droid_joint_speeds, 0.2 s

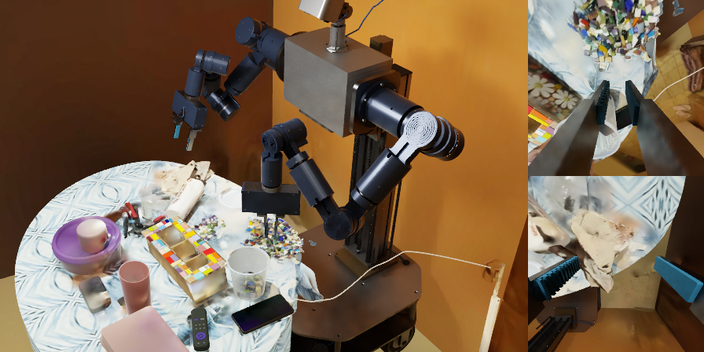R joints 121 -66 60 132 35 -129 -130, 307 -433 130, 28 -1 -96, -1 -100 1, 91. L joints -125 -101 153 -107 -34 128 47, 336 160 130, 0 0 -100, -77 63 0, 20. Camera 1127 1303 1279, -46 -69 -56, -83 56 0

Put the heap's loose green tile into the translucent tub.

[0.00, 0.00, 0.00, 0.00, 0.00, 0.00, 0.00, 0.01, 0.49, 0.13, 0.67, -0.14, 0.35, -0.34, -0.21, 0.81]
